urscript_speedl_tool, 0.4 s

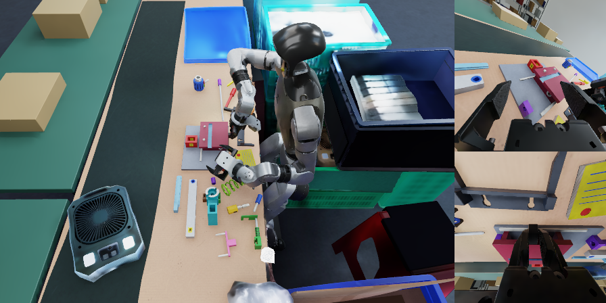R 23 910 792, -26 97 0, 0 0 -100, 14. L -42 862 652, -70 24 67, 54 -44 72, 82. Camera 948, 0 79 61, 100 0 0

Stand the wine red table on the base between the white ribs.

speedl(in_tool([0.000, -0.005, 0.002, 0.00, 0.00, 0.00]), a=5) # right
rq_move(255) # right
speedl(in_tool([0.000, 0.000, 0.000, 0.00, 0.00, 0.00]), a=5) # left
rq_move(0) # left
